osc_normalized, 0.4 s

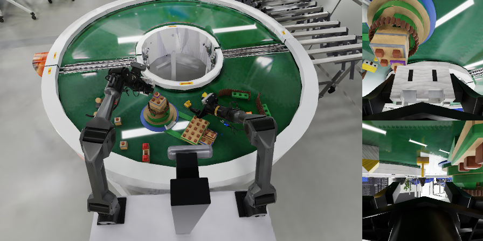R 506 -110 72, 65 66 -38, -71 70 -1, 85. L 508 171 204, 47 -25 -85, 47 88 0, 74. Camera -181 28 920, 57 -4 -82, -5 -100 1

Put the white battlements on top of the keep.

[0.000, 0.000, 0.000, 0.000, 0.000, 0.000, -0.99, -0.102, -0.252, 0.079, -0.005, -0.002, -0.084, 0.24]
